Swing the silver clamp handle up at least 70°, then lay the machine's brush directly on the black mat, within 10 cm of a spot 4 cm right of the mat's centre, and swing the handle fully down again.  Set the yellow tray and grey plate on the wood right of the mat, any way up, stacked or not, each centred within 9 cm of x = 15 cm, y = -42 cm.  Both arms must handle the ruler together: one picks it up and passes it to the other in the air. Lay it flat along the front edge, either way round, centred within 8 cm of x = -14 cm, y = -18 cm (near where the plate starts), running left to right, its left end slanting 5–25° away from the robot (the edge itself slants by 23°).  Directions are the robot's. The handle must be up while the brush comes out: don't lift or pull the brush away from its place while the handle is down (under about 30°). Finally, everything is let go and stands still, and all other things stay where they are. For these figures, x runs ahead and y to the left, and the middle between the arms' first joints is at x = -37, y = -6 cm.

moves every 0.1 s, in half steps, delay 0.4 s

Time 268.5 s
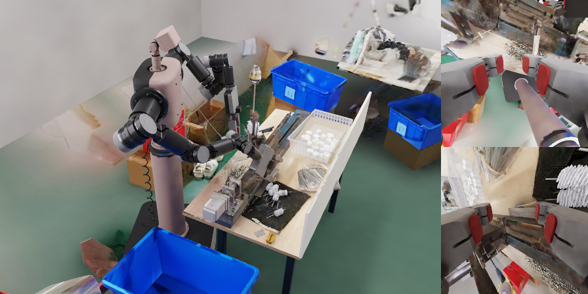C535 R573823666543573554455569443104e478736581 L521785693513598484476488404056e498732744

hold
L500500500500500500506
hold
L500500500500500500505
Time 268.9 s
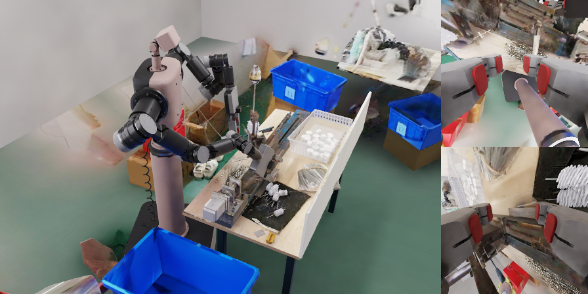C535 R573823666543573554455569443104e478736581 L521785693513598484476488404051e498732744

hold
hold
hold
hold
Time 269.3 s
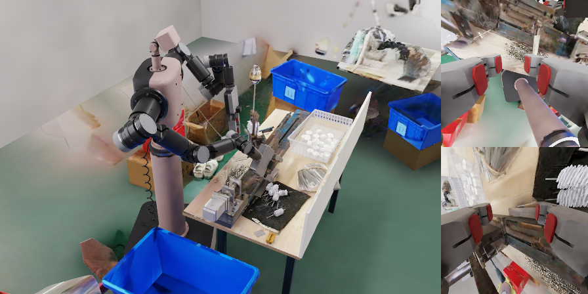C535 R573823666543573554455569443104e478736581 L521785693513598484476488404052e498732744

L500500500500500500506
hold
hold
hold
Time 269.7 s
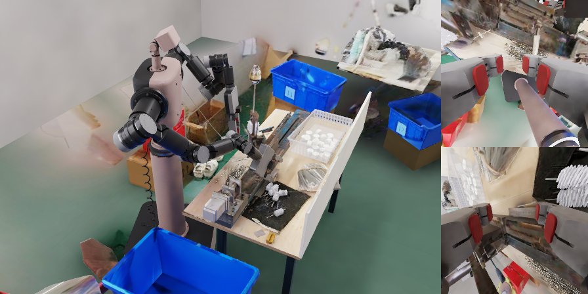C535 R573823666543573554455569443104e478736581 L521785693513598484476488404056e498732744

hold
L500500500500500500506
hold
L500500500500500500505
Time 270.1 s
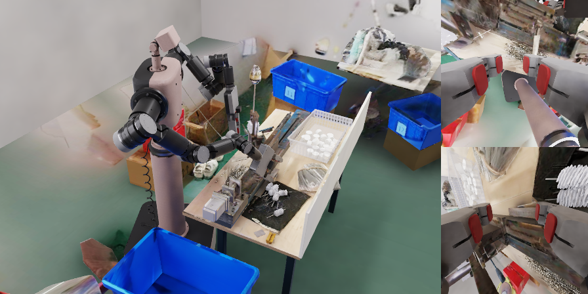C535 R573823666543573554455569443104e478736581 L521785693513598484476488404051e498732744

hold
hold
hold
hold
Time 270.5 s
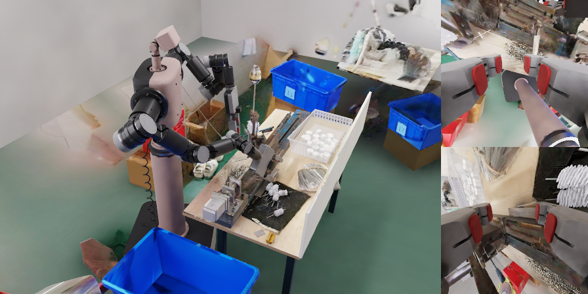C535 R573823666543573554455569443104e478736581 L521785693513598484476488404052e498732744

L500500500500500500507
hold
hold
R502490505
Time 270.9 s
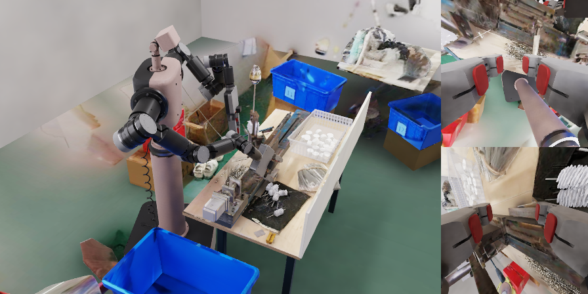C535 R573823666543573554455569443104e478736581 L521785693513598484476488404056e498732744

R505478507
R509480516505502496500 L500500500500500500505
R513486523511502492500
R511494522512502490500 L500500500500500500505
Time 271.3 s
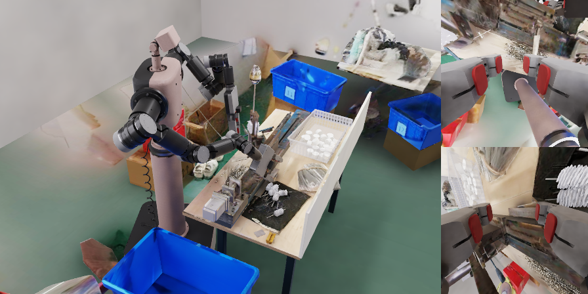C535 R573823666543573553455568443105e477736581 L521785693513598484476488404052e498732744

R512494520512504490500
R510494523512502490500
R510494523512502490500
R508504515506502497500
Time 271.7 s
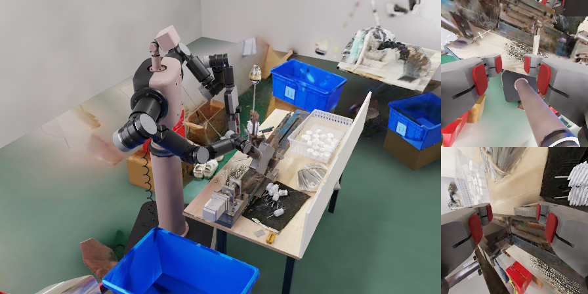C535 R575820670546568557457573448106e476738581 L521785693513598484476488404051e498732744

R504514509 L499500502500500500507
R502510501
R497508496
R494508494
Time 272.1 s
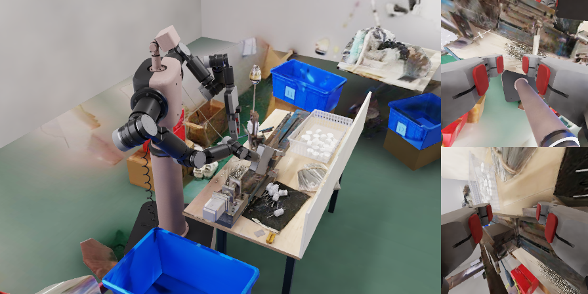C535 R578820673551561560460579454106e474742581 L521785693513598484476488404055e498732744

R496508491
R494506490497500501500 L500500500500500500506
R493506487495500504500
R493504487495498504500
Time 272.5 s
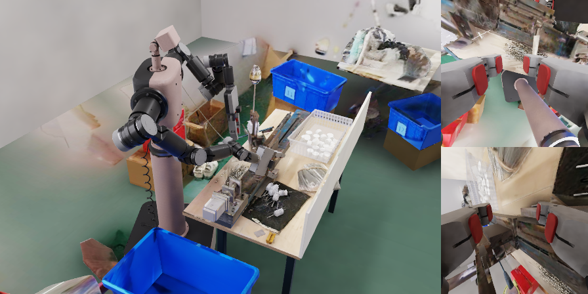C535 R577821674551561561460579454106e474741583 L521785693513598484476487404051e498732744

R495502488495498504500
R494502490495500504500
R495502493495500504500
R497502494496498503500
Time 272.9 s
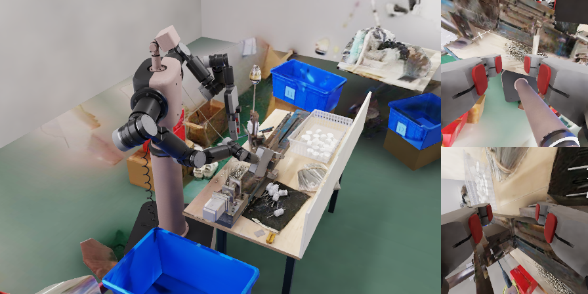C535 R576822672550563560459578452105e474742581 L521785693513598484476487404052e498732744

R498500492496498503500 L500500500500500500506
R497500494496500503500
R497502494496500503500
R497502496
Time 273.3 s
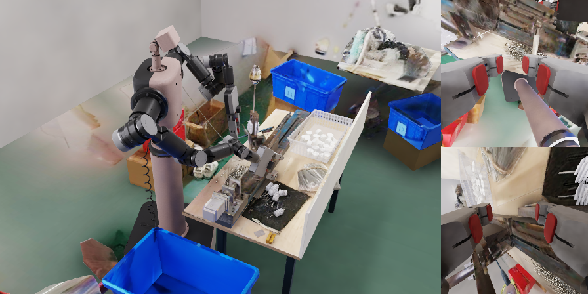C535 R575822670547566558457575449105e475740581 L521785693513598484476487404056e498732744

R497500496497500501500
R497500496496498503500 L500500500500500500506
R497502496
R498502495
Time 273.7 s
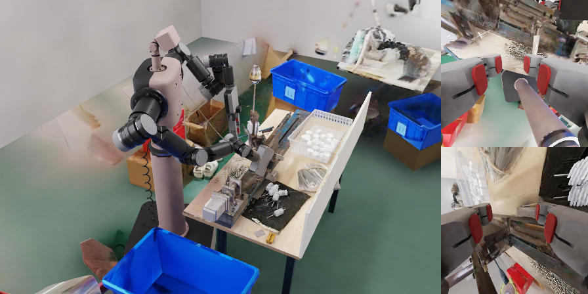C535 R575822669546568557456573448105e476739581 L521785693513598484476487404049e498732744

R497502496497500501500
R497502496
R497500496498500504500 L500500500500500500505
R498500495e506488506
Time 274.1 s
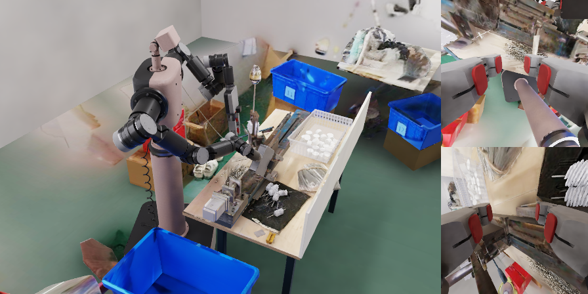C535 R574823668545570556456572446105e477738581 L521785693513598484476487404054e498732744

R497500496496500503500 L500500500500500500505
R497502496
R499500497
R499500497499500502500
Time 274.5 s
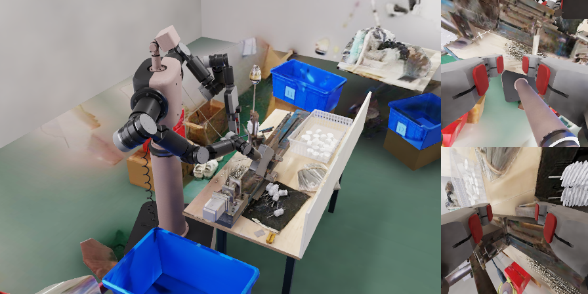C535 R574823667544572555455570444104e477737581 L521785693513598484476487404055e498732744

hold
L500500500500500500507
hold
hold
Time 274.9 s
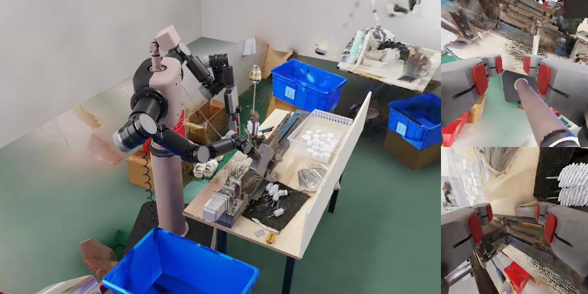C535 R573823666543573554454569443104e478736581 L521785693513598484476487404049e498732744

hold
hold
hold
R503490504
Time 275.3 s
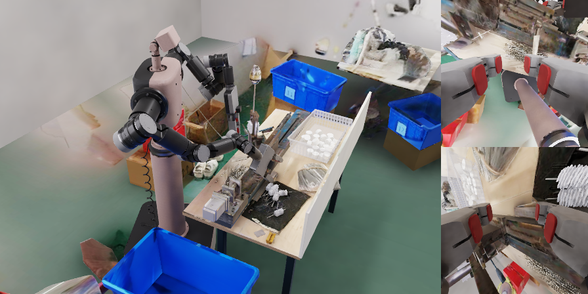C535 R573823666543573553454568443104e478735582 L521785693513598484476487404052e498732744

R505480507 L500500500500500500506
R508482515505500496500
R513488523512502490500
R511494522512502490500
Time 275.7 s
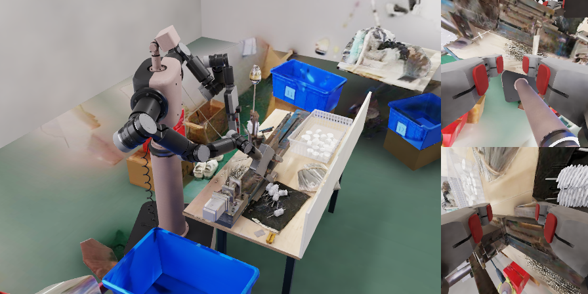C535 R573823666542573553454568443105e478736582 L521785693513598484476487404056e498732744

R509496521512502490500
R513492523513502489500 L500500500500500500506
R512494520512504490500
R508504515507502495500 L500500500500500500505
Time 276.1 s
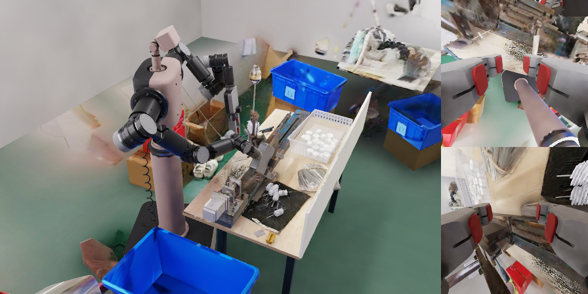C535 R575821670546568557457573447106e476738581 L521785693513598484476487404050e498732744

R503514511
R502512501
R497508496
R495508493
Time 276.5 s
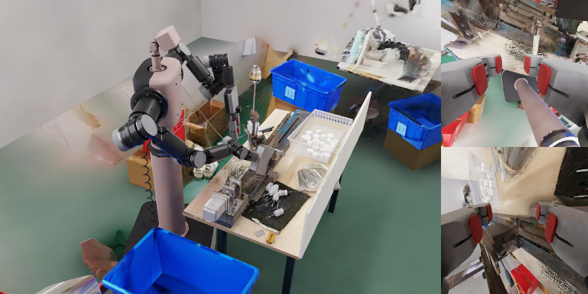C535 R578820674551560561461580454106e474742581 L521785693513598484476487404051e498732744

R494508490 L500500500500500500506
R494506490496500503500
R493506487494500506500
R493504487495498504500
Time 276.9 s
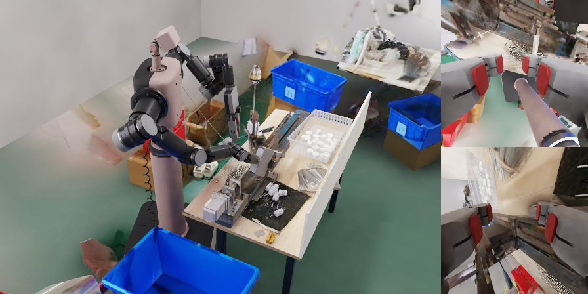C535 R578821674551560562461580455106e474741582 L521785693513598484476487404055e498732744

R495502488495498502500
R496502491495500504500 L500500500500500500506
R496502491495500504500
R496502491495498504500
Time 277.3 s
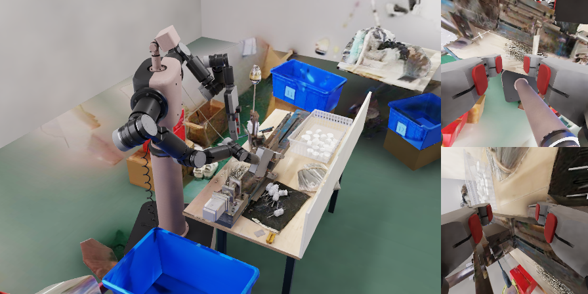C535 R577822672550562560460578452105e474742581 L521785693513598484476487404049e498732744

R497502494
R497502494496500503500
R497502494496500503500 L500500500500500500505
R498500495496498503500
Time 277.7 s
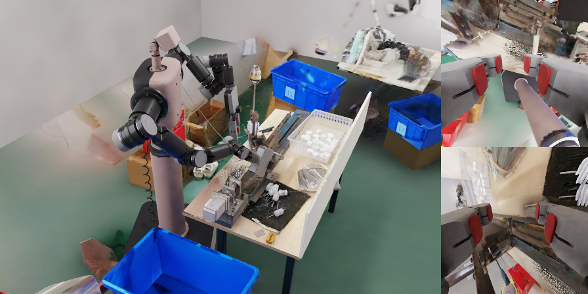C535 R575822670547566558458575449104e475741580 L521785693513598484476487404052e498732744

R497500496 L500500500500500500506
R497500496
R498502495497500501500
R498502495
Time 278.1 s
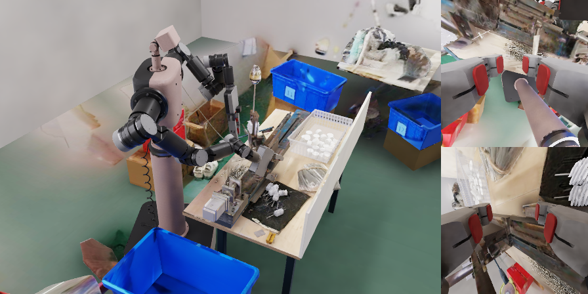C535 R575823669546568557457573447104e476739580 L521785693513598484476487404055e498732744

R497502496496500503500
R497502496e505488507 L500500500500500500507
R499500497497498501500
R498502495496498503500
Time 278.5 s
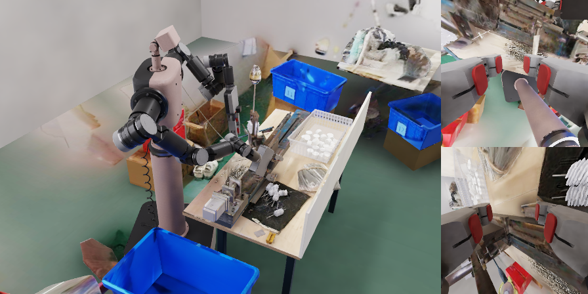C535 R574823668545569557457572446104e477738580 L521785693513598484476487404049e498732744

R497502496
R497500496
R497502496499500502500 L500500500500500500505
R497502496
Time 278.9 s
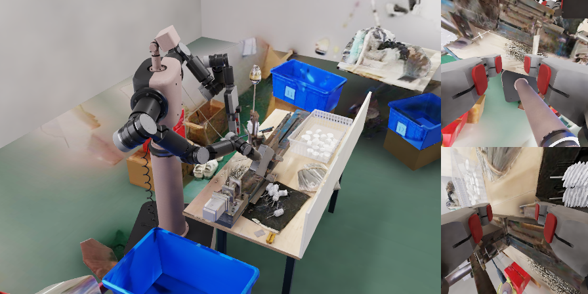C535 R574823667544571555456570444104e477737581 L521785693513598484476487404053e498732744

L500500500500500500505
hold
hold
hold
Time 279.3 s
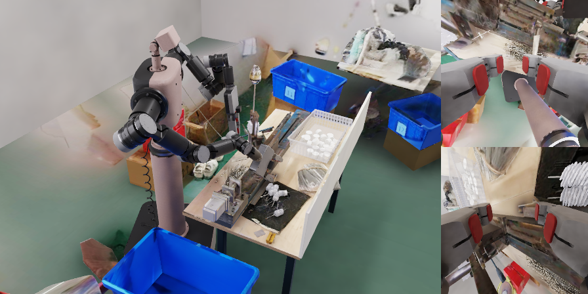C535 R573823667543572555455569443104e478736581 L521785693513598484476487404055e498732744

hold
L500500500500500500506
hold
hold
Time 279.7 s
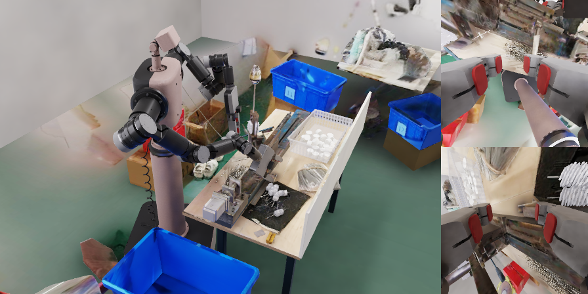C535 R573823667543572555455569443104e478736581 L521785693513598484476487404050e498732744

hold
hold
L500500500500500500505
hold
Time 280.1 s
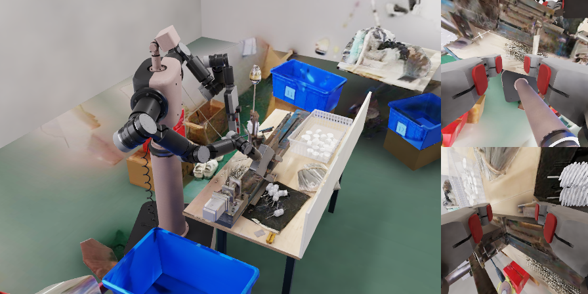C535 R573823667543572555455569443104e478736581 L521785693513598484476487404052e498732744

L500500500500500500506
hold
hold
hold
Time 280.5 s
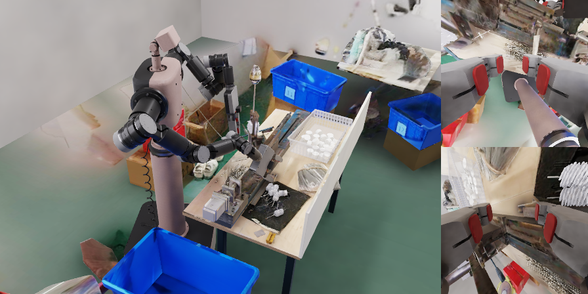C535 R573823667543572555455569443104e478736581 L521785693513598484476487404055e498732744

hold
L500500500500500500506
hold
hold
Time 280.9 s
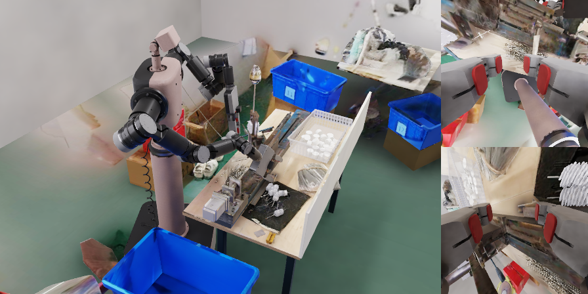C535 R573823667543572555455569443104e478736581 L521785693513598484476487404049e498732744

hold
hold
L500500500500500500505
hold
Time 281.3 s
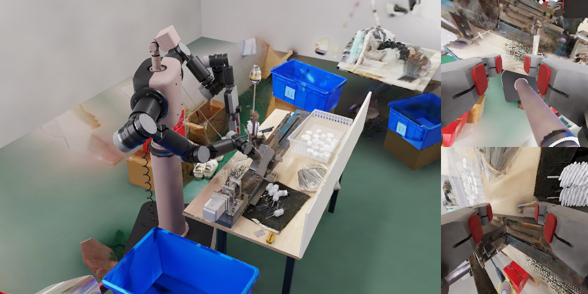C535 R573823667543572555455569443104e478736581 L521785693513598484476487404052e498732744

L500500500500500500506
hold
hold
hold
